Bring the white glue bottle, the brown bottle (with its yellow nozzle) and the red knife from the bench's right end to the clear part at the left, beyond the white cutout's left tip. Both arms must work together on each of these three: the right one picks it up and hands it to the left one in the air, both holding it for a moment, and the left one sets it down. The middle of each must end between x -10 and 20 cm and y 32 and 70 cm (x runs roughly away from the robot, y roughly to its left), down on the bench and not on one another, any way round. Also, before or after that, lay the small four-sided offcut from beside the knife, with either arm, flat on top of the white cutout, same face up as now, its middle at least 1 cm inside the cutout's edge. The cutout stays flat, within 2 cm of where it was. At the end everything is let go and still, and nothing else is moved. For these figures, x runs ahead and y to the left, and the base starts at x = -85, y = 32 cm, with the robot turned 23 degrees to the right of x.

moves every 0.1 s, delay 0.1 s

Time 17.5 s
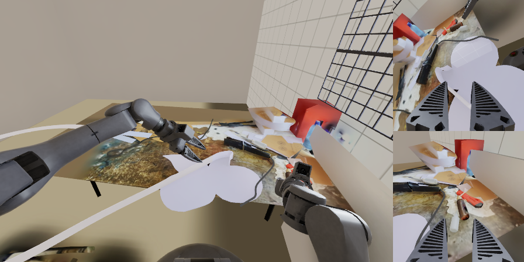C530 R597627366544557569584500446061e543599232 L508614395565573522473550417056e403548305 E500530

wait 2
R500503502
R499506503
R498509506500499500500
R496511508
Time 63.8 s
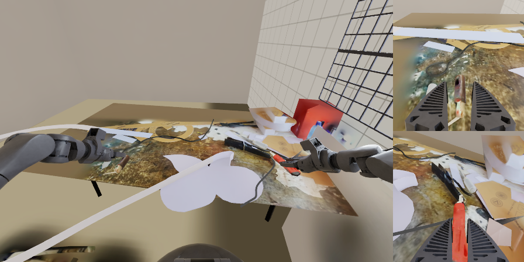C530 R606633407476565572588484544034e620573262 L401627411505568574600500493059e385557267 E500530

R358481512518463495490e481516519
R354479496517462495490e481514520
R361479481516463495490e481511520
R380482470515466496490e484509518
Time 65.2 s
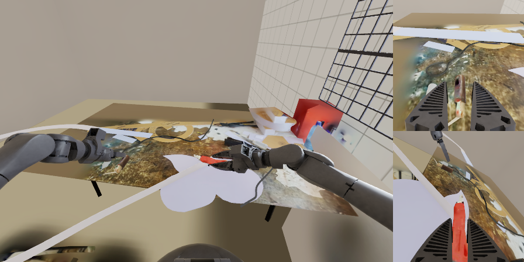C530 R519625398429548551526450583034e608582274 L401627411505568574600500493059e385557267 E500530

hold
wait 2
L504497503501501500500e500500502
L515492512503504500500e502500507
L532483525507509500500e504500513
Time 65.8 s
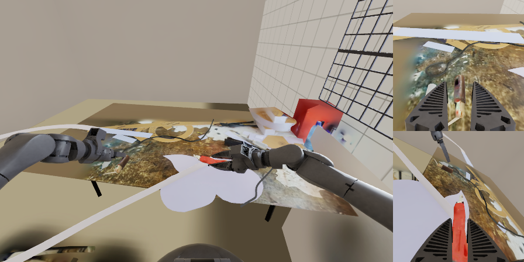C530 R519625398428548551526450583034e608582274 L402627412506567574600501492059e385557268 E500530

L549471537511514501500e506500519
L566462542513518501500e507499525
L582453541515523502500e509496529
L594447535517528504500e510494531
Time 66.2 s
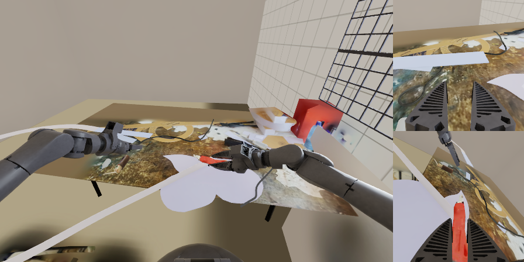C530 R519625398428548551526450583034e608582274 L425618424522558579595505470059e387556276 E500530

L604447523517532507500e511491533
L610452507517536509500e512488534
L610460490516538512500e513485534
L600473474514539515500e513482533
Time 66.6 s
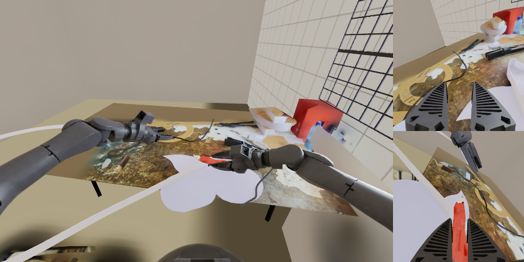C530 R519625398428548551526450583034e608582274 L469604428553547571569525432059e392553288 E500530

L587486462511539518500e513480531
L567499455510536520500e513479528
L547508454508533520500e511480523
L529515456506529520500e510481519
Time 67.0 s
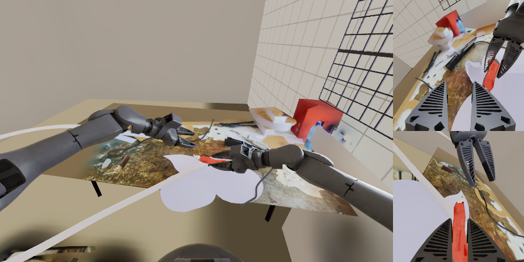C530 R519625398428548551526450583034e608582274 L501606410571557542515546413059e397546300 E500530

L514516465505524518500e509483516
L505513474504517514500e506487511
L501506486502510508500e504492506
L501501494501505503500e502496503
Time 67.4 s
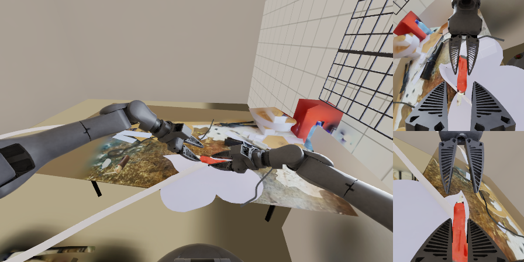C530 R519625398428548551526450583034e608582274 L506613396566571525479550416059e400541305 E500530

hold
hold
hold
hold
hold
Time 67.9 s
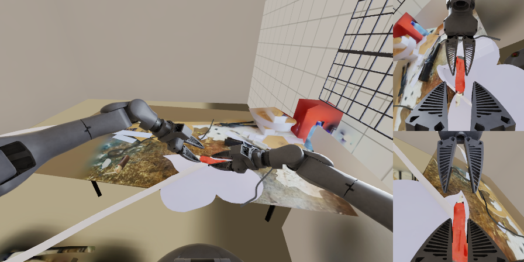C530 R519625398428548551526450583034e608582274 L506613395566572524476550417059e400540306 E500530

hold
R499498499 L501502501
R499496498 L502504502
R499494497 L505507503
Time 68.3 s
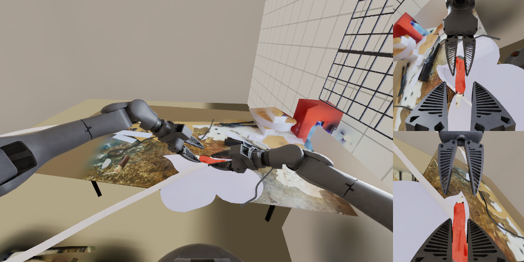C530 R518624398428548550525450583034e609582274 L506614395566572524475550417059e401540306 E500530

R500492498 L507508504
R501493500 L506506504
R501494500 L505505504500499499500
R501492499 L505507504
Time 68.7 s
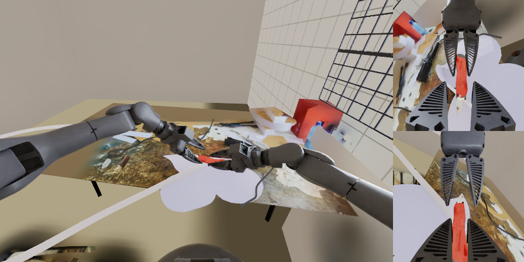C530 R516622396428548550525450583034e609581273 L508616397565572524475550417059e403541308 E500530

R502494500 L504506502
R503497501 L503504501
R503497502 L502503502
R503498502 L501502501500500499460
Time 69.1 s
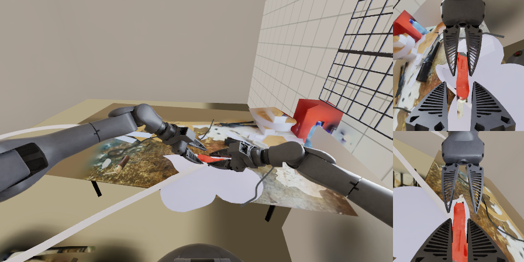C530 R516620395428548550525450583034e610581273 L509618398566572524476550417059e404542308 E500530

R504499503 L501501501500500499460
R504500502 L501500501500500499460
R502501500 L500499502500499499471
R502501500 L500499502500499499472
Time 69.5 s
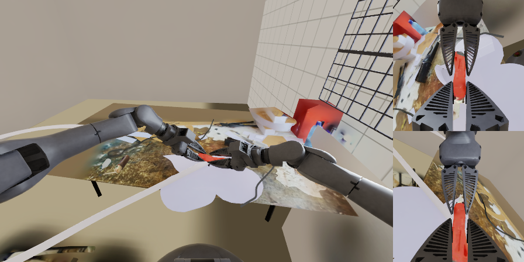C530 R516619396428547551526450583034e610581273 L509619397566571523476550417029e404542309 E500530

L500499502500499500472
L500498502
L500499502
L499499502
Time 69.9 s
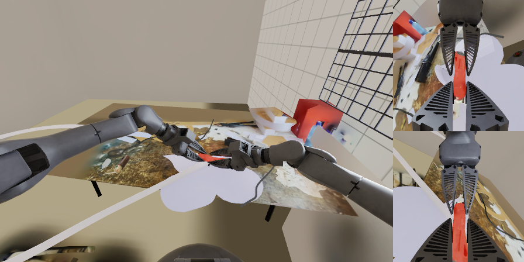C530 R516619396428548551526450583034e610581273 L510619397566571523476550417029e404542309 E500530

L499499502
R501501500500500499527
R501501500500500499527
R501501500500500499525
R499499501500500500505 L500501498
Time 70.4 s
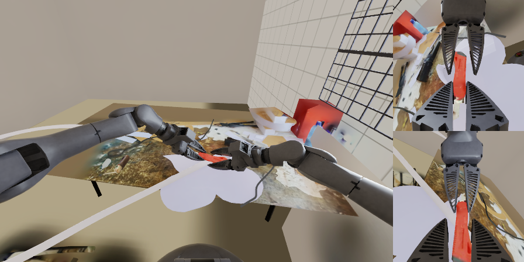C530 R517620396429548550525451583057e610580273 L509618398566571524477550417029e404542309 E500530

L500501498
L500502498
L500502498
R502498498500500500527 L498503500
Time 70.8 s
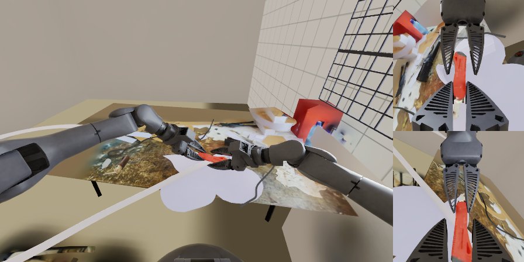C530 R517619396429548551525451583059e610580273 L509618398566571524477550417029e404542309 E500530

R503496497500500500527 L497505502
R504495496500500500515 L497505502
R504497496 L499503501
R504497496 L499503501
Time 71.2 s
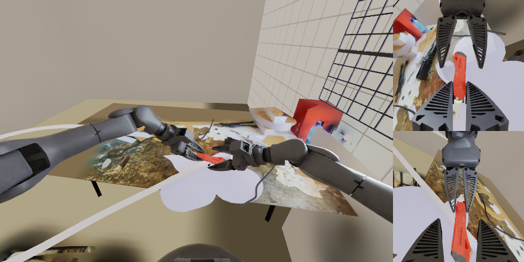C530 R517618395429549551525450583085e612580272 L508620400566571524477550416029e405542309 E500530

R504497497 L499504501
R504497497 L499504501
R503497496 L499503501
R503497496 L499503501
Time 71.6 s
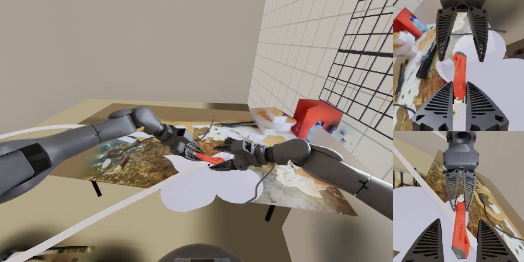C530 R519617394429549551525450583085e613579271 L507621401566571524477550416029e405543309 E500530

R504497497 L499504501
R504497497 L499504501
R503497496 L500503501
R503497496 L500503501
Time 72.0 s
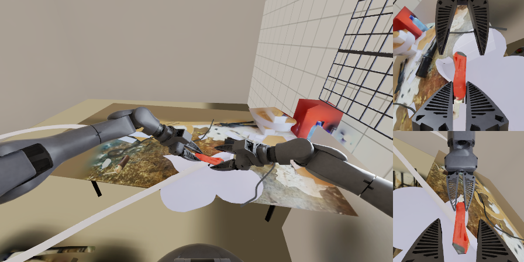C530 R520616393429549550525450583085e614578270 L505622402566571524477550416029e406543310 E500530

R504497497 L499503501
R504497497 L499503501
R502498498
R501499499
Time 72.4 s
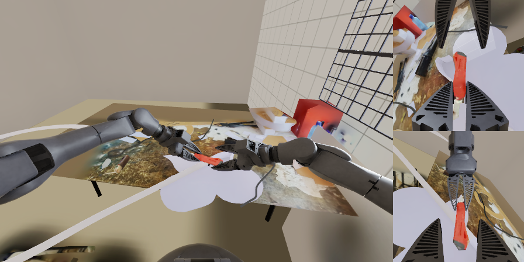C530 R521615392429549550525450583085e615577269 L504623403566571524477550416029e406543310 E500530

hold
hold
hold
hold
